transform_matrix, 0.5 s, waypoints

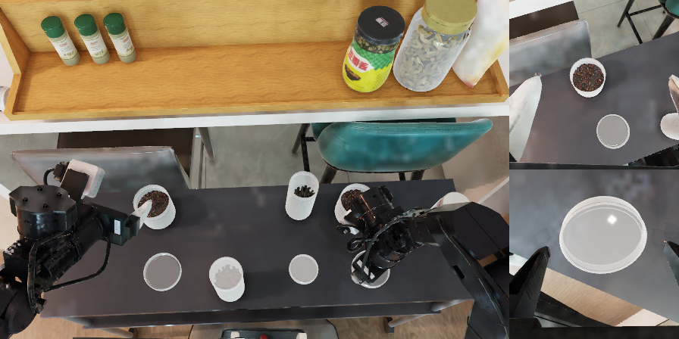R 232 -224 -117, 2 0 -100, 65 -76 1, 100. L 274 250 137, 78 -23 -58, -28 -96 0, 100. Camera 6 15 776, 45 1 -89, 2 -100 -1
right matrix: 0.761 0.648 0.016 0.232 0.648 -0.761 0.000 -0.224 0.012 0.010 -1.000 -0.117; gripper: 0.100
left matrix: 0.552 -0.281 0.785 0.274 -0.165 -0.960 -0.228 0.250 0.817 -0.004 -0.576 0.137; gripper: 0.100

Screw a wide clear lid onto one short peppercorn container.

right matrix: 0.758 0.652 0.014 0.231 0.652 -0.758 -0.002 -0.226 0.009 0.010 -1.000 -0.136; gripper: 0.046
left matrix: 0.553 -0.282 0.784 0.274 -0.167 -0.959 -0.228 0.250 0.816 -0.005 -0.578 0.136; gripper: 0.101
